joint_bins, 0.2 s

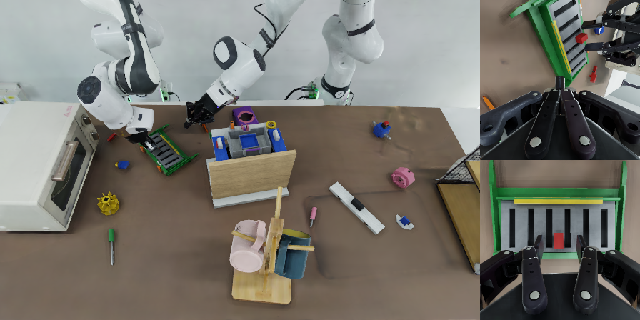R joints 9 -7 -2 -145 20 128 -136, 391 -301 53, -19 25 -95, 76 65 2, 44. L joints -60 16 -15 -119 -101 175 18, 309 -193 90, 15 -71 -68, 18 -66 73, 0. Camera 1031 -35 884, -58 3 -81, 1 100 2

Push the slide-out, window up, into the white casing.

128 128 128 128 128 128 128 129 128 128 128 128 128 128 128 0
